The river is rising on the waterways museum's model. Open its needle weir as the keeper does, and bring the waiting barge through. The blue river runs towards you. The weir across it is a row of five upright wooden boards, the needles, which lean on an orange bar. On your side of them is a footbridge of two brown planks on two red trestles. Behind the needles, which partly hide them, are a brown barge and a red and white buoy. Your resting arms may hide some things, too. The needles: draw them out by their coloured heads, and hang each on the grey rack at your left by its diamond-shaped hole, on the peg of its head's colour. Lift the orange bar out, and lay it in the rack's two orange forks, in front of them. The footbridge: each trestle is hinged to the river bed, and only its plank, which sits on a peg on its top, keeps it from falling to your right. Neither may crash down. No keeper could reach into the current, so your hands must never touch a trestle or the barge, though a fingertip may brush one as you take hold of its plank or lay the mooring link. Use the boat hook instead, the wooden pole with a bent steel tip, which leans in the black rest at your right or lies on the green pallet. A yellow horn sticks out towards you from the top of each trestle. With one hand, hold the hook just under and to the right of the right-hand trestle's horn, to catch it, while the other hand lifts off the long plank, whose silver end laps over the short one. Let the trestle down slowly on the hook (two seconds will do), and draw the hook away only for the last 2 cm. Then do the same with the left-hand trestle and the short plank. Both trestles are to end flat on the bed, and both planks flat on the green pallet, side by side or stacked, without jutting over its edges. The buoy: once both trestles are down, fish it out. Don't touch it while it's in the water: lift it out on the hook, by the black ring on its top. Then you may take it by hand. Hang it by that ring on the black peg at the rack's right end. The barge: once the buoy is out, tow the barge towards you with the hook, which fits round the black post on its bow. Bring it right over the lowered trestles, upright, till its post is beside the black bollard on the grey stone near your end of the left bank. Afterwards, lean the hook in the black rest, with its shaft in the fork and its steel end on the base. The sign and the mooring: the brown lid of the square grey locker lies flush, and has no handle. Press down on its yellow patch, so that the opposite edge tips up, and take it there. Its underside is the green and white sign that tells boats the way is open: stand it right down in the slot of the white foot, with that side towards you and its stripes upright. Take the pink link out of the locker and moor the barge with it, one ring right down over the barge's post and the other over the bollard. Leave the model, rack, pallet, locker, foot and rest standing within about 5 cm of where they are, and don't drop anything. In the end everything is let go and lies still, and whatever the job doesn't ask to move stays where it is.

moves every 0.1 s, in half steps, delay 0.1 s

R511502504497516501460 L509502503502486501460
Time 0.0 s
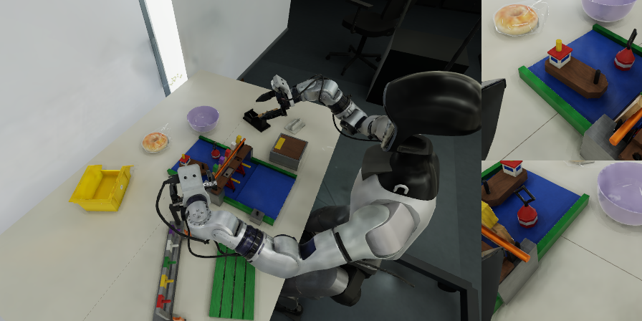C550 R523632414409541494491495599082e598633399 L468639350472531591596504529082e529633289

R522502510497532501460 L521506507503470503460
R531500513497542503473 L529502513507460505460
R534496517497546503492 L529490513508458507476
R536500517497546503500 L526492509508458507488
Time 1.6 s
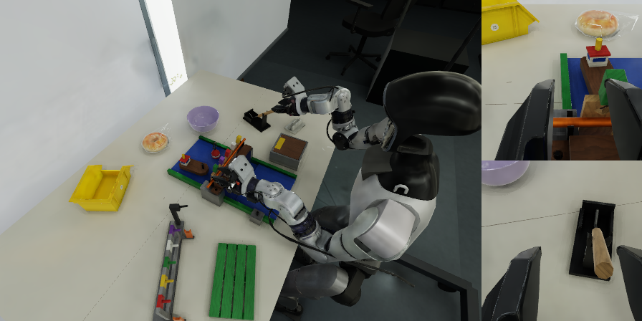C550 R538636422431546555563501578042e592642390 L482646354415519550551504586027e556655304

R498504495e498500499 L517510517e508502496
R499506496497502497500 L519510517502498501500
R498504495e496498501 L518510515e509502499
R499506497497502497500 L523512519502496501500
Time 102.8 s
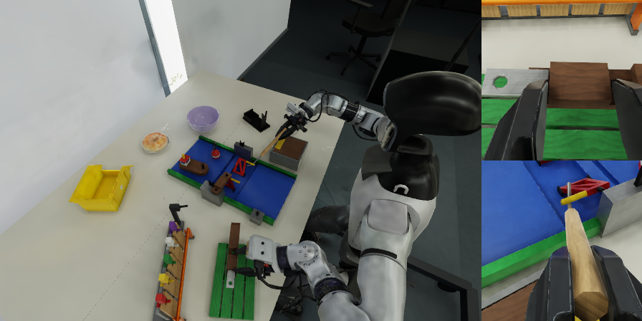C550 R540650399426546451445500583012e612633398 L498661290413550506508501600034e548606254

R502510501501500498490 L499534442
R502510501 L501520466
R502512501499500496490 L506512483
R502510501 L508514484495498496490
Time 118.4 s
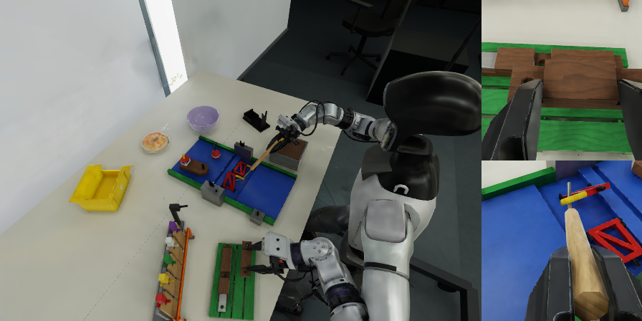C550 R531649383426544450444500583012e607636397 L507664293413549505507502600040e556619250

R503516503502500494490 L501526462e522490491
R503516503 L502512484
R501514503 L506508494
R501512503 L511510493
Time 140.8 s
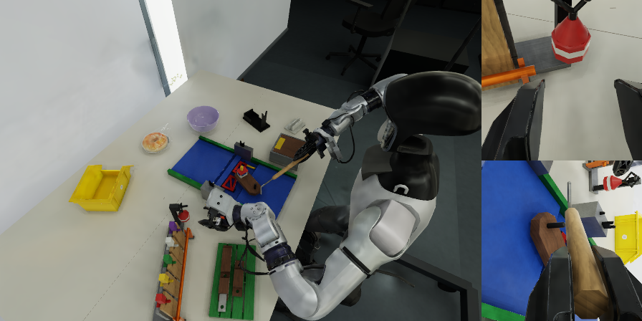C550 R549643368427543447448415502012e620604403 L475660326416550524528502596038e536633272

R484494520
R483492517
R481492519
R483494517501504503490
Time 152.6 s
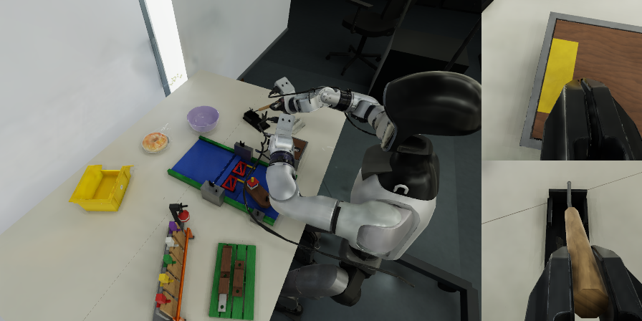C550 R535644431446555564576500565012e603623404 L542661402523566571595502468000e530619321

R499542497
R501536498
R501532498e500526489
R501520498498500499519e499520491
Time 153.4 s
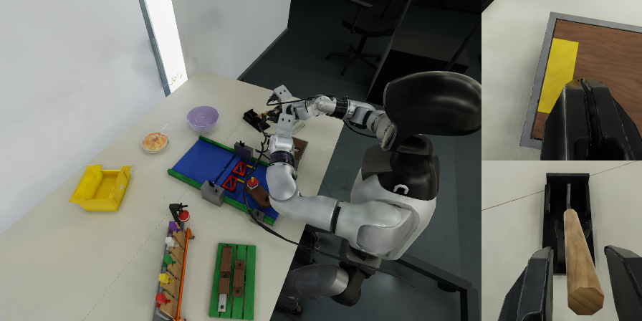C550 R535650432447555565577499564029e603627402 L542661402523566571595502468000e530619321

R499506496
R501504496
R501472496
R503442492
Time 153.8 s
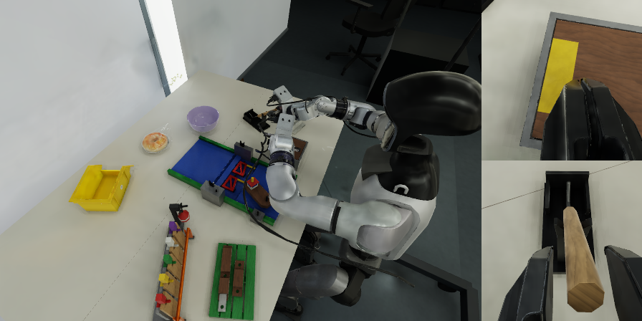C550 R535650431447555565577499564029e603627402 L542661402523566571595502468000e530619321

R505432491
R508440488504492495500
R515450486509484493500
R518466485520476490500e525492502
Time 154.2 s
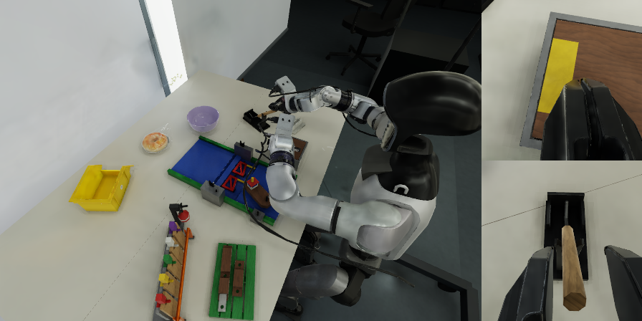C550 R536639430446554565575495566029e604623404 L542661402523566571595502468000e530619321

R516482485526470488500e532500499
R515492486530466487500
R520490492533466486500
R519494488532466488500 L497516509
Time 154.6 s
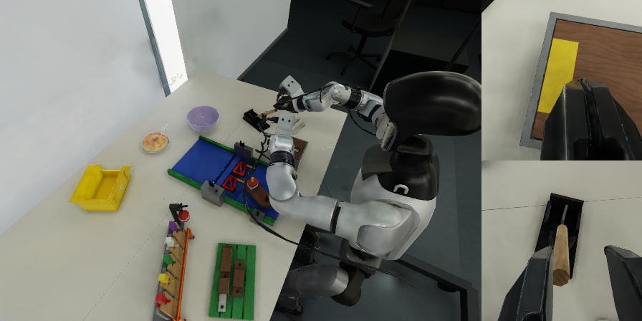C550 R540638428439550561562482576029e609621404 L542661402523566571595502468000e530619322

R517492487532466488500 L493532519
R517490489531466490500 L486542522
R515488488533466491500 L488546517
R515488488533466491500 L491542507
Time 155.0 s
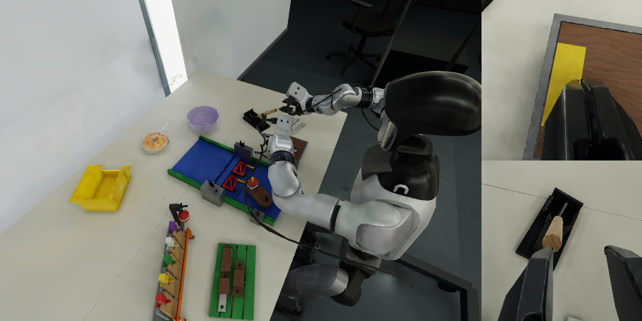C550 R545639425430546555540461583029e619615403 L541666405523566572595501468000e532621324

R513486488532466492500 L495536502
R512486489532466492500 L499532497
R511484487534464493500 L501532498
R508482488534464493500 L503524497
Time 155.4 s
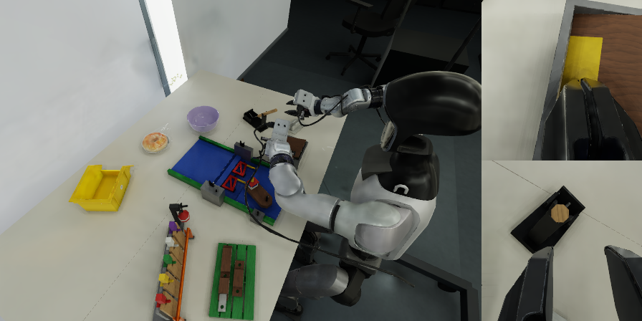C550 R549640424424543549522446582029e625610401 L540670406522566572595502469000e534623325

R507482487534464493500 L501516496
R512484483536466494500 L503508497
R521490478537466492500 L505508498
R529498466539468493500 L503508497
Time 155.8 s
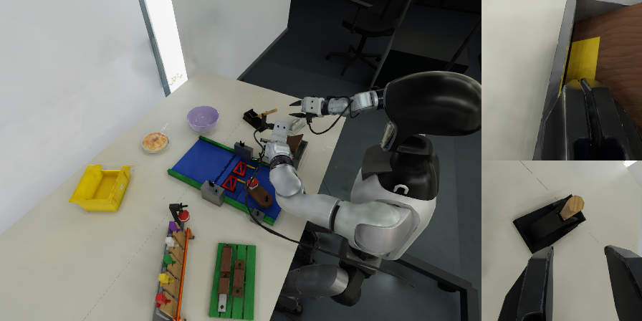C550 R553641421418541540502432573029e631607398 L540671406522566572595502469000e534624325

R534502457541468491500 L505508498
R540512448539468491500 L505488498
R539516444540468489500 L503466497
R538520446538470490500 L496444482
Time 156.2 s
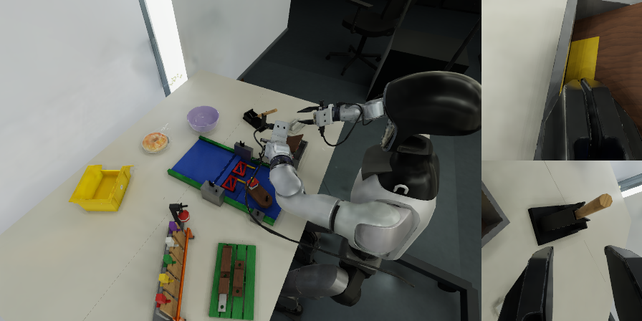C550 R561644413413538532483417553029e639607392 L540671405522567571595502468000e533623324

R538522448535472491500 L482428472
R529520461526480492500 L482440472
R526524463522482493500 L486450463503502499530
R527526465520484490500 L477454451503500499530
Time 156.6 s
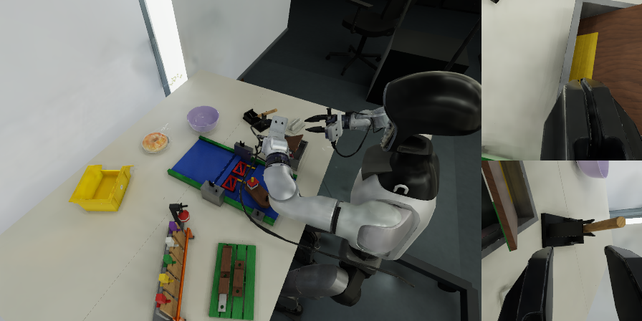C550 R566646406410536526474410535029e643605388 L536662400522568570595502469004e529619320

R532530465519484490500 L469454444504500499522
R524522475513490492500e512500485 L487466464503502497505
R505526480505494493500e499512502 L491474471
R490532481499496491500 L489478473
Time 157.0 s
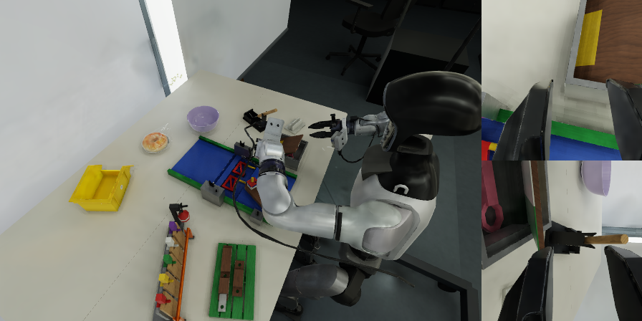C550 R568648402409536522469408521029e644604387 L532657392521567571595503468029e524616311

R488538481498496489500 L483478471
R495538485496500488500 L489480477
R500536487495502490500 L492482482
R501532490494502492500 L490484486
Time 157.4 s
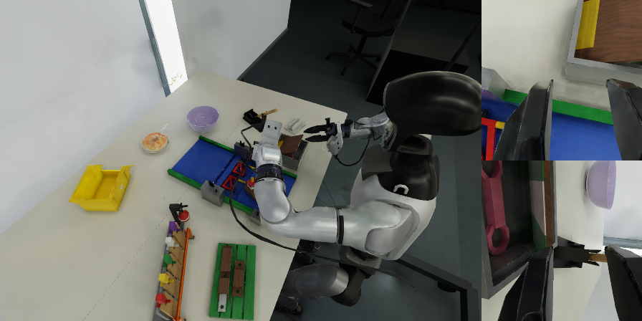C550 R564651399409538519466408519029e641607390 L529655386522567570595503468029e523615306

R503530491494500492500 L492484487
R501528490496500492500 L491484488
R501526492497500490500 L491484488
R503526492497502490500 L491486488
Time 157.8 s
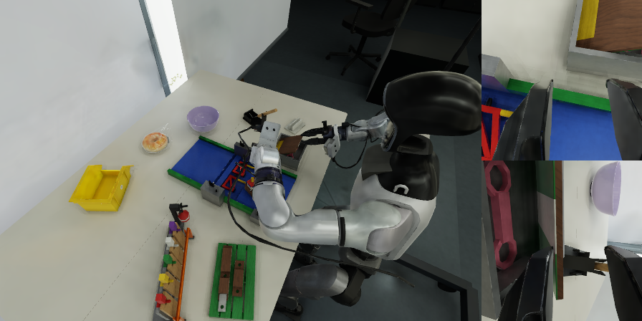C550 R562653398410539518465408519029e639609392 L528654384522568570595502468029e522614304

R507524492496502492500e503512497 L494486494
R509518493496502494500 L497488501
R510516495498502495500 L499488504e500508500
R510512497 L499488504
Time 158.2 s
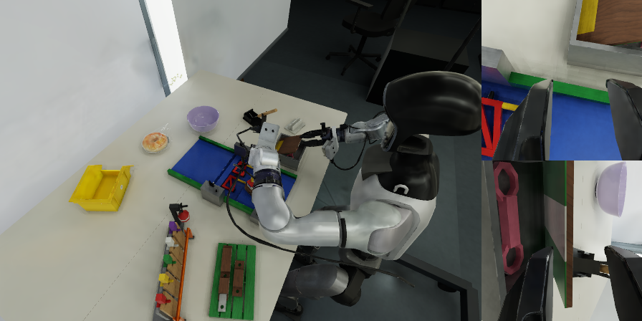C550 R562655398410540518463409519029e639611392 L527654382523567570595502468029e522614303

R510512497 L497488503
R510512497 L495488502
R506508496 L497492503
R505506498 L497494503
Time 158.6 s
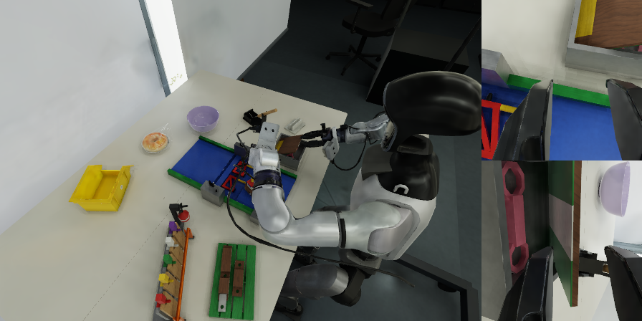C550 R562655397411541518462410519029e639611392 L527653383523566571595501468029e522615302

R503504499 L497496501
hold
hold
hold
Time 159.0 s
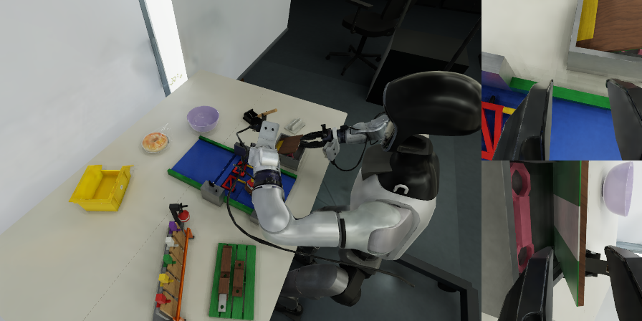C550 R563656397411542518461410520029e639611392 L527652383523566571595502468029e522615302

hold
R489504494493500489500
R478508486489502477500
R469510480486502474500
R473516480487504472500
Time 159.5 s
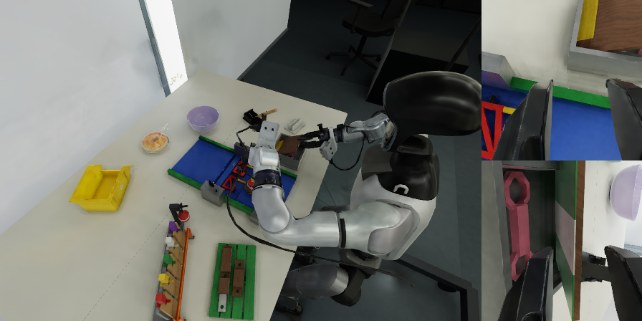C550 R560656396414548517456413522029e636612394 L527652383523566571595502468029e522615302

R481524489490504480500
R485526495494502487500
R496522499496502492500
R499512504
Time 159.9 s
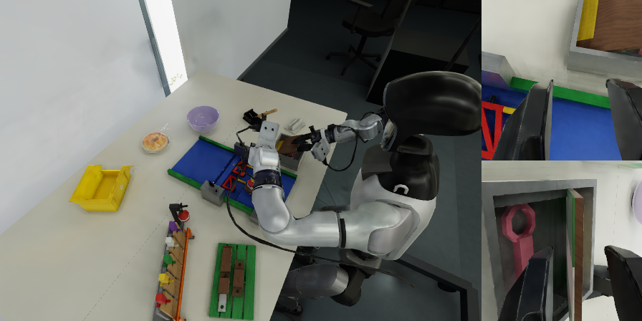C550 R555658394419557515448419528029e631617397 L527652383523566571595502468029e522615302

R501502503501500498471
R497498503502500501471
R497496501502498501484
hold
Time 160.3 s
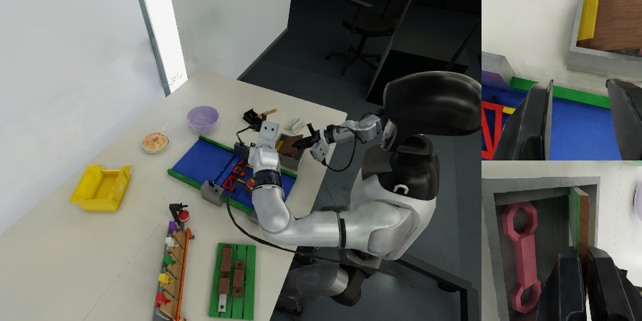C550 R555658394419557516448419527005e631618397 L527652383523566571595502468029e522615302

hold
hold
R508494496508500513496
R513486494515500529496
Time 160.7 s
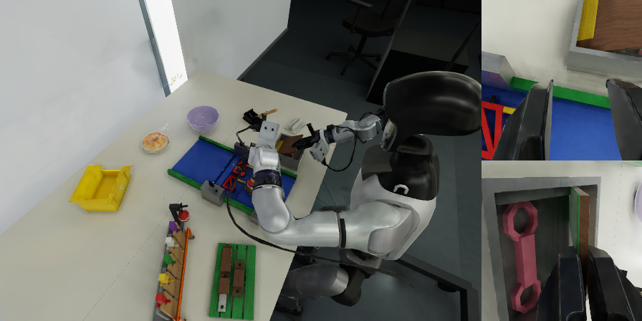C550 R555658394419557516448419527005e631618397 L527652383523566571595502468029e522615302

R516480491519500541496
R512474491523498544496e536524464
R497466503518500532496e521520478
R484458515512502521496
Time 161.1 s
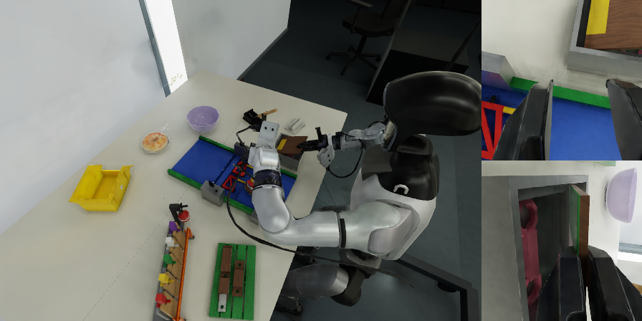C550 R559658393410538521466408519005e635619393 L527652383523566571595502468029e522615302

R463454533501504498496
R447456547491508484496
R449462541488508481496
R460472547485510478496
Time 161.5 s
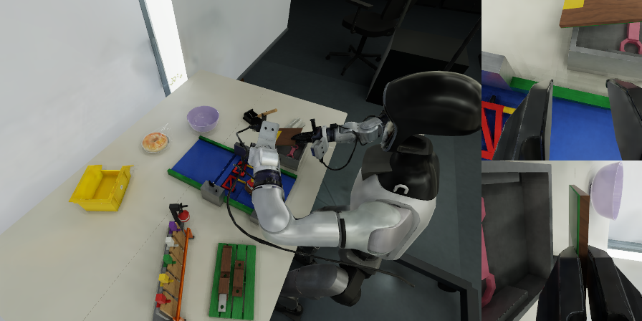C550 R552652398412542522462410520005e632619395 L527652383523566571595502468029e522615302

R465474557483510471496
R472476554487508478496
R485482543485510476496
R493488538483512471496
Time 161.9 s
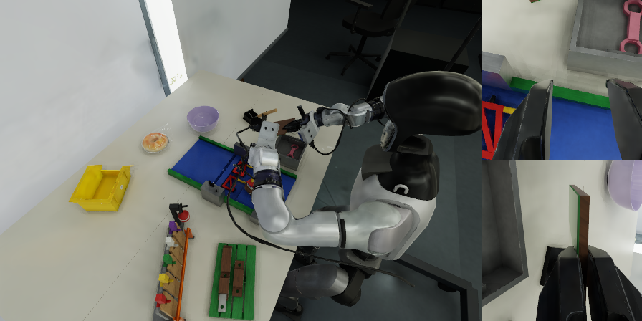C550 R546648406421558521448420531005e624617400 L527652383523566571595502468029e522615302

R493480542482512466496
R502492541478514460496
R509496541478514460496
R509494541478514460496
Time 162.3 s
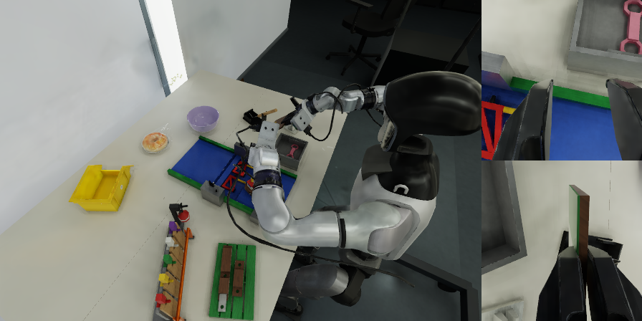C550 R545645411437576516435437542005e617613404 L527652383523566571595502468029e522615302

R514496545478514460496
R513494547478514460496
R516496546482514462496 L527508514497506501500
R514494545483514464496 L553516525495510502500
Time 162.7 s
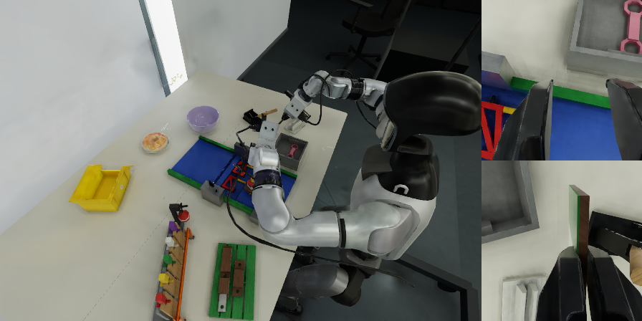C550 R546643418461592506424464554005e607611406 L528653383523566571595502468029e522615304

R511494536488512474496 L551518524495510502500
R509492535489510477496 L548520521494508504500
R508490532491508478496 L548520521495510502500
R502486530490508480496e453472496 L550522522495510502500
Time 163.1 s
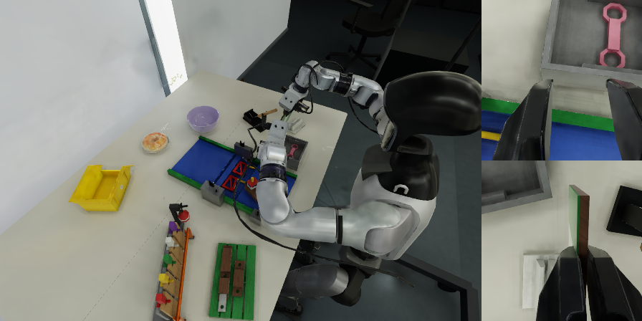C550 R547643423479598499422483560005e599609406 L539656388528568568592501461029e524617309

R504490525494508487496e472470496 L527514514497506503500
R503492520495506490496 L519512511
R501496515494504492496 L517512510497504503500
R497488516496504494496 L522514510497506503500
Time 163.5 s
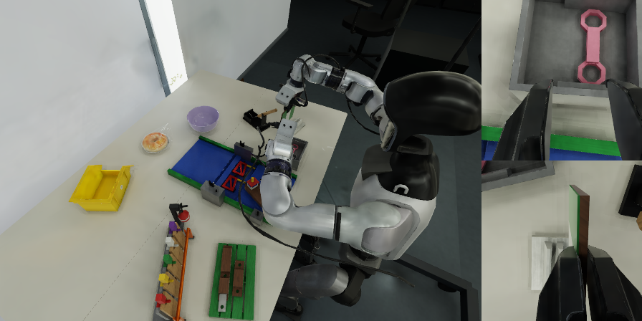C550 R548643426488599497422493563005e594606405 L543658390529569566591501458029e525618313

R497486516498504495496 L518514509
R496488511497504497496 L514510507
R495492509495504496496 L512508508499502504500
R495490509497504497496 L511510506
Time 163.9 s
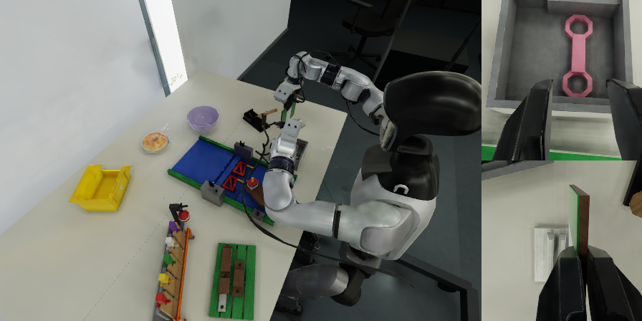C550 R549642428494600494423499564005e589603404 L547660392531570564590501456029e527619316

R495488509497504497496 L511512506497504503500
R497490509 L509508505
R495490507 L506506502
R494490506
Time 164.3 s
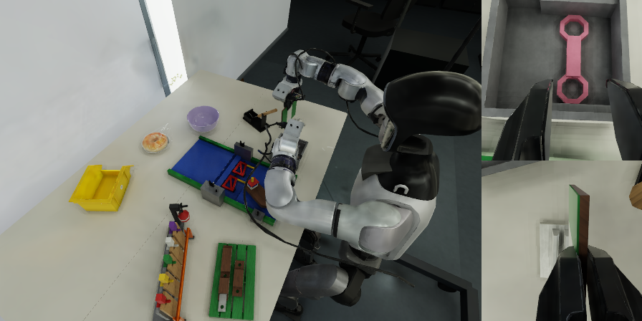C550 R549642430498600492424504565005e586601403 L549662393531571563589501455029e527619317

R489486502
R488486504
R487484502
R490490503
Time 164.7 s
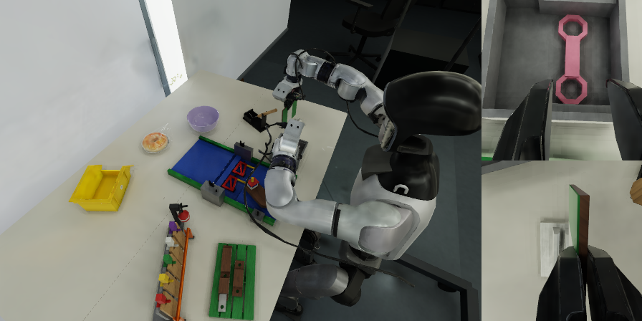C550 R549642430497600492424503565005e585601402 L549662393531571563589501455029e527619317

R495494502
R497498501
hold
hold
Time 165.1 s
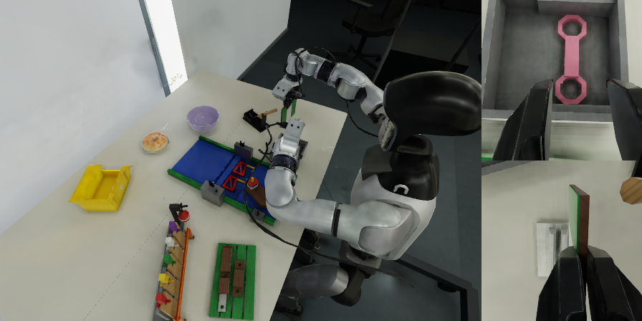C550 R548641430496600492425502566005e585601402 L549662393531572563589501455029e528619318

hold
hold
R518508509500502500496 L508518518
R539516516499506502496 L517536536
R550522522497508501496 L517550547
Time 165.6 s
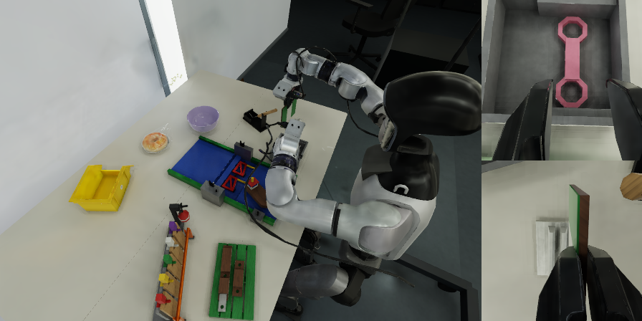C550 R551641432495600493426501567005e587601403 L551664396531571563588502453029e529620320

R544524520497506503496 L510556544
R532522522 L501548528
R527522525 L494538511
R515514516 L492530499
